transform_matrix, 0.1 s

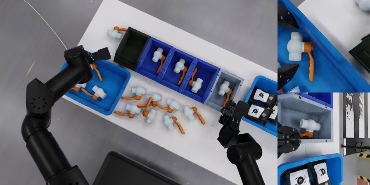R 593 -172 65, 71 1 -71, 1 -100 0, 3. L 447 527 26, 9 11 -99, -67 -73 -14, 88. Camera 210 125 1410, 17 8 -98, 45 -89 0
right matrix: 0.708 0.014 0.706 0.593 0.009 -1.000 0.011 -0.172 0.706 -0.002 -0.708 0.065; gripper: 0.003
left matrix: 0.734 -0.673 0.092 0.447 -0.679 -0.726 0.106 0.527 -0.005 -0.140 -0.990 0.026; gripper: 0.088

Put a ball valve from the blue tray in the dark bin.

right matrix: 0.709 0.013 0.705 0.593 0.009 -1.000 0.010 -0.172 0.705 -0.001 -0.709 0.065; gripper: 0.000
left matrix: 0.734 -0.672 0.098 0.447 -0.679 -0.726 0.110 0.528 -0.003 -0.148 -0.989 0.018; gripper: 0.049
